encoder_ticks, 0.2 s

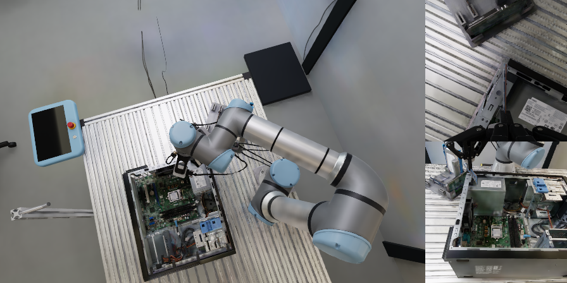R joints 41 -110 119 -100 -88 -74, 337 -171 237, 2 1 -100, -42 91 0, 1. Camera 317 59 1254, -8 -25 -96, -95 31 0
2514,802,3401,907,1041,1204,1

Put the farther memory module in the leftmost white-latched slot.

2652,831,3382,892,1044,1444,0
